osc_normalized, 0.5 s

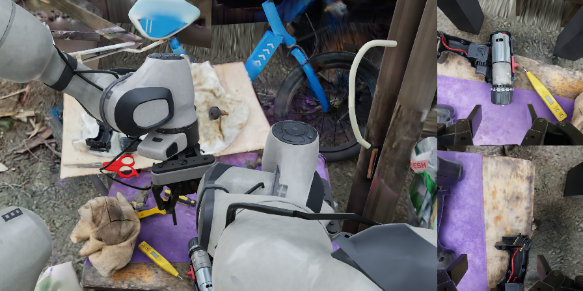R 258 -133 94, 6 0 -100, -99 -12 -6, 88. L 327 51 108, -30 -11 -95, -30 95 -1, 62. Camera -317 -59 913, 74 6 -68, 7 -100 0

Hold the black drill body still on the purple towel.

[-0.001, -0.008, 0.005, -0.008, -0.010, -0.001, -1.00, 0.000, 0.011, -0.003, 0.008, -0.002, -0.002, -0.41]
